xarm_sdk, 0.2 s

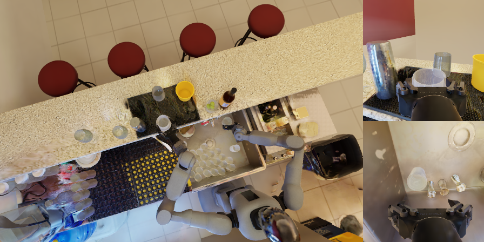R 593 -142 253, 43 -3 -90, 9 100 0, 102. L 694 389 729, 93 25 -26, 26 -97 0, 80. Camera 449 338 1949, 17 -5 -98, -29 -96 0
right.set_servo_cartesian([592.8, -142.0, 253.0, 179.8, 25.3, 174.8])
right.set_gripper_position(850)
left.set_servo_cartesian([694.1, 388.7, 728.6, -179.3, -74.8, 14.5])
left.set_gripper_position(671)

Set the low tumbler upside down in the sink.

right.set_servo_cartesian([592.7, -142.2, 252.9, 179.8, 25.2, 174.8])
left.set_servo_cartesian([683.9, 382.2, 728.7, -179.5, -75.0, 14.8])
left.set_gripper_position(327)
